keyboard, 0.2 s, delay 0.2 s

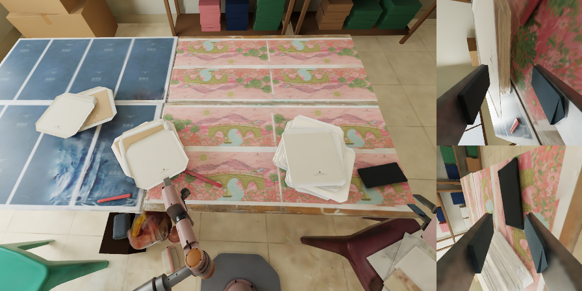R 617 652 107, 6 61 79, -3 79 -61, 32. L -204 702 184, -43 44 79, 21 90 -39, 43. Camera 757, -3 90 44, 100 3 0

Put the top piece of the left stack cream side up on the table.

L> a9 w16 x1
